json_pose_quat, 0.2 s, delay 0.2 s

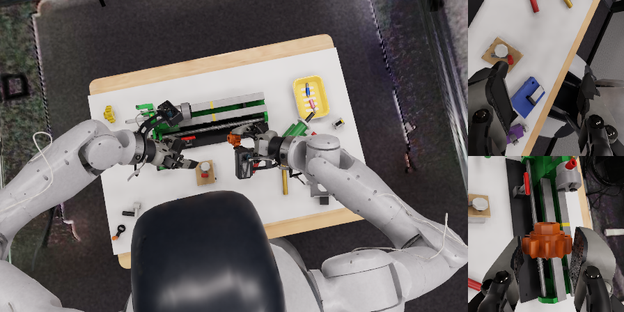R 365 -103 212, 44 74 -52, 85 -14 51, 45. L 338 32 238, -15 -69 -71, -69 -43 58, 59. Camera 155 -49 1361, 14 -3 -99, -20 -98 0
{"right": {"position": [0.365, -0.103, 0.212], "rotation": [0.096, -0.582, -0.648, -0.482], "gripper": 0.045}, "left": {"position": [0.338, 0.032, 0.238], "rotation": [0.376, 0.843, -0.377, 0.078], "gripper": 0.059}}

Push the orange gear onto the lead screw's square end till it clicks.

{"right": {"position": [0.335, -0.073, 0.209], "rotation": [0.120, -0.524, -0.677, -0.503], "gripper": 0.000}, "left": {"position": [0.329, 0.004, 0.247], "rotation": [0.364, 0.824, -0.426, 0.084]}}
